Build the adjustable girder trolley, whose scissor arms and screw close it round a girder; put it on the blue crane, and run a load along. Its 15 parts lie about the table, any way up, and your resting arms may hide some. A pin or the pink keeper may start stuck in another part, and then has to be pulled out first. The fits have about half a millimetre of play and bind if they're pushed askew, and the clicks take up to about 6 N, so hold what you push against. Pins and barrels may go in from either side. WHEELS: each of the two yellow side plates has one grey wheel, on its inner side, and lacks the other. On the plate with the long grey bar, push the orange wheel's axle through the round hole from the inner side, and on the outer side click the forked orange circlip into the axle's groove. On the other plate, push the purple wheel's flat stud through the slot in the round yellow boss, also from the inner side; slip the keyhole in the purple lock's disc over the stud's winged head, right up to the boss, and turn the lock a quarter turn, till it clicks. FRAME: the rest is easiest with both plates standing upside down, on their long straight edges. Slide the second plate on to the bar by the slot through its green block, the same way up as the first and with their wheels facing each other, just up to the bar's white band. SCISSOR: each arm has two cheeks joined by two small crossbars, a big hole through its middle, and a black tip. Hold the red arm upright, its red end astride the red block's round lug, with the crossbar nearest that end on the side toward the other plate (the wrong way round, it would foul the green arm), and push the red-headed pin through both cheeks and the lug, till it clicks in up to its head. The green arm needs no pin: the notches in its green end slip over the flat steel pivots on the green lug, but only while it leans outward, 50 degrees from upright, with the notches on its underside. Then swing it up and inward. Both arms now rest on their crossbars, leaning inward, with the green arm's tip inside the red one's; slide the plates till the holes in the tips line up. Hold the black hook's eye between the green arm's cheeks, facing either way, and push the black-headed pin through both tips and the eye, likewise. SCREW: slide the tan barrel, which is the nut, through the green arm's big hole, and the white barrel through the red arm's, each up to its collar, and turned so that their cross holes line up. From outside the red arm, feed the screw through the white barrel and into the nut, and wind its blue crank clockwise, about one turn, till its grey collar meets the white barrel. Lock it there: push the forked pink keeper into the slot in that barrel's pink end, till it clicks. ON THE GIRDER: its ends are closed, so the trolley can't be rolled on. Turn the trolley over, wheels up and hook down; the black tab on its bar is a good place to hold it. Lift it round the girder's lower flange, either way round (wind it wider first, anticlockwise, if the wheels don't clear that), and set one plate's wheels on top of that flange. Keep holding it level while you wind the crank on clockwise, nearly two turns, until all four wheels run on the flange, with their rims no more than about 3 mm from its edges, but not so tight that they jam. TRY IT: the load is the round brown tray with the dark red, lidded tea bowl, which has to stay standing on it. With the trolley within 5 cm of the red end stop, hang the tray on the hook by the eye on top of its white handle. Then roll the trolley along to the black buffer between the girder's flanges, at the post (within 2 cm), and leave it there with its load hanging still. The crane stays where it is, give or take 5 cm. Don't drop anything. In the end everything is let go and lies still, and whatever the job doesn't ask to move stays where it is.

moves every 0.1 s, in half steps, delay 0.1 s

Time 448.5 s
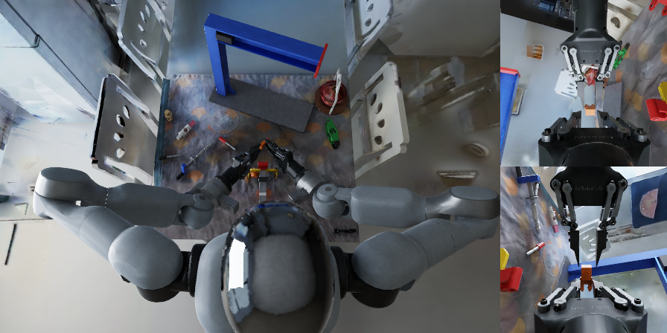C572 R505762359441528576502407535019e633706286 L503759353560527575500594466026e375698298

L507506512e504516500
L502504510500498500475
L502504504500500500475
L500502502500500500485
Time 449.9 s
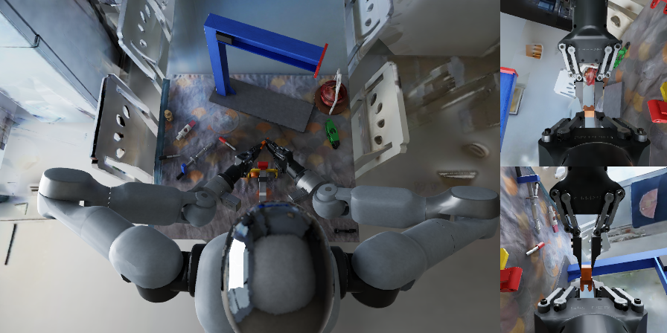C572 R505762359441528576502407535023e633706286 L504760355560527575500594466015e376700299

hold
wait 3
R510496490
R515494481
R517494479
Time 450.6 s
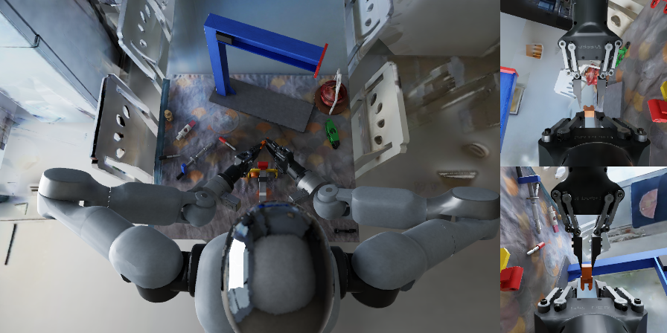C572 R506762358441528576502406535028e634706285 L504760355560527575500594466015e376700299

R513494483
R511494485
R507494486
R507496488e509500476
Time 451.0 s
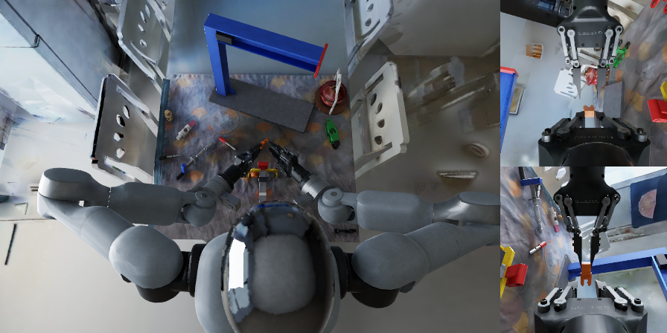C572 R509760355441528576502407535028e636703281 L504760355560527575500594466015e376700299

R509496488e509500474
R512496491
R506496494
hold
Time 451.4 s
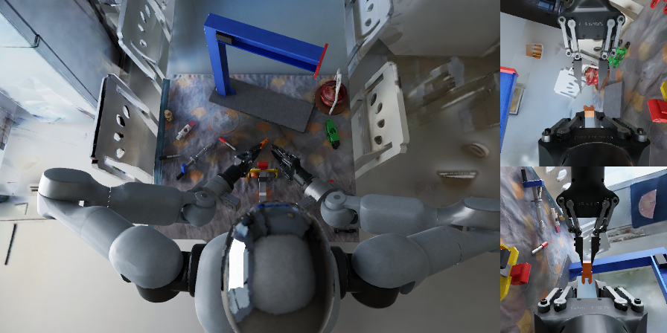C572 R510760352441528576502407536028e637703277 L504760355560527575500594466015e376700298

hold
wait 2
L483502483499512512490
L464502466497524522490
L463502472495528524490
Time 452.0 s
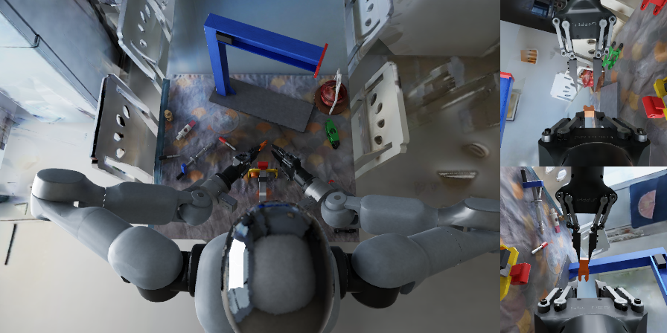C572 R510760352441528576502407536028e637703277 L502761353563531571492594466015e373695296

L473506479493528524490
L478508491495526524490
L482510495497528524490
L482514499497528524490e489484474
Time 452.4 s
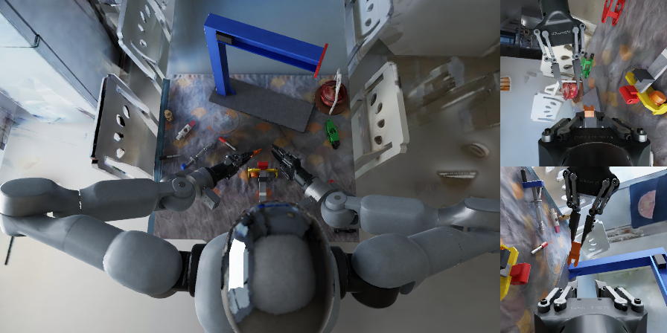C572 R510760352441528576502407536028e637703277 L497763348570546555468588466015e367683286

L482516503495526524490e495490486
L486516507497526524490
L488518509497528524490
L488522509497528524490
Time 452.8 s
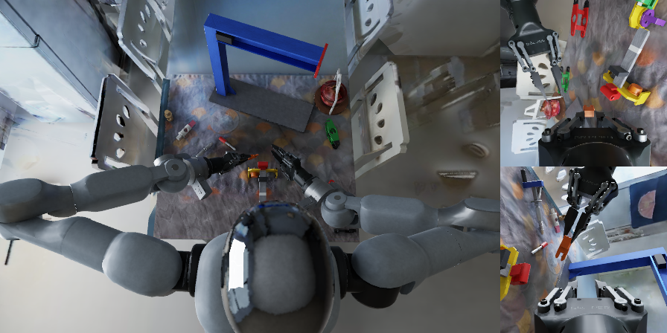C572 R510760352441528576502407536028e637703277 L494767346570561537446579472015e366680285

L489524513497526524490
L492530510497528524490
L494534510497528524490
L494544510497528526490
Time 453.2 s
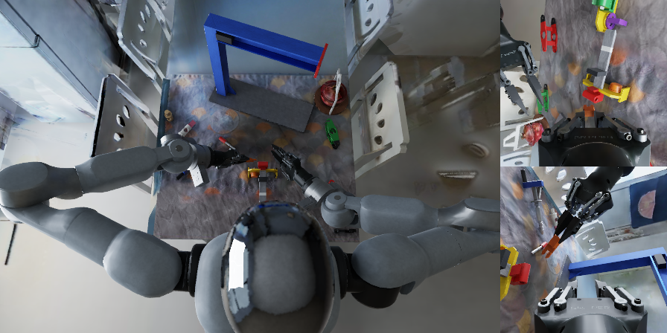C572 R510760352441528576502407536028e637703277 L493773346564574520428567484015e370677294

L496546510495526524490
L498530510497514514490
L498528508498508508490e515514523
L500532500498508508490e515516521
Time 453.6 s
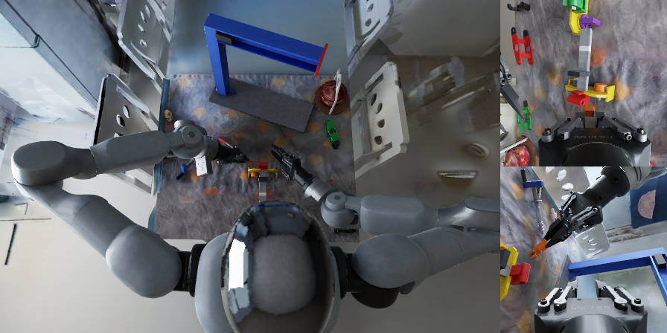C572 R510760352441528576502407535028e637703277 L492781347556583509418556494015e377676305

L504530500498508508490
L502522500500506506490
L500522500498504504490
L500520498498504504490
